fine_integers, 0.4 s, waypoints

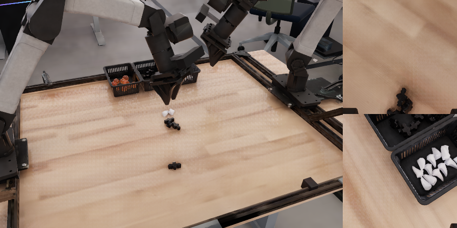R 153 -224 120, 29 46 -84, 84 -54 0, 38. L 10 -7 99, -33 -27 -91, -57 82 -3, 31. Camera -727 264 595, 77 -29 -57, -35 -94 0
15261,-22377,11980,-24346,-13352,-7228,3800,1005,-652,9861,8068,-26024,2239,3080

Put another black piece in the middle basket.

15229,-22322,11968,-24351,-13332,-7147,3928,1331,-454,7520,8448,-26062,1729,3202
